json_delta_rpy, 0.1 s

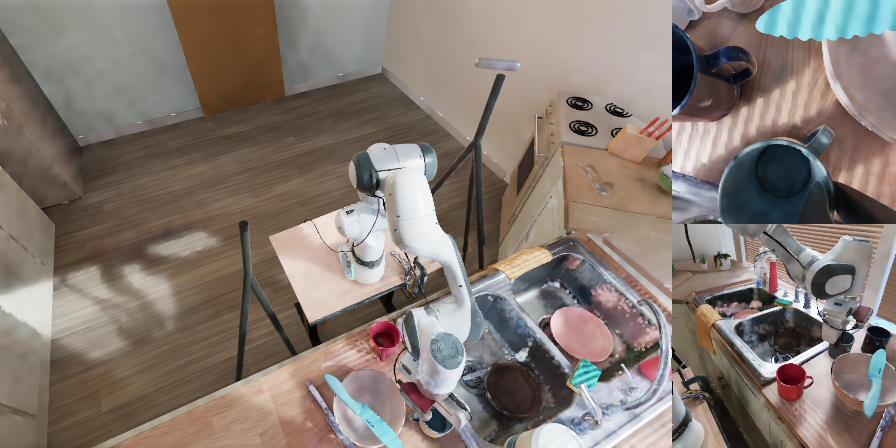R 539 -134 77, 8 3 -100, -97 -24 -9, 7. Camera 650 -459 1124, -57 29 -77, 45 90 0

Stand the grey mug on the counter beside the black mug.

{"arm": {"position": {"x": 0.2, "y": -0.1, "z": 0.3}, "grip": 0.00}}
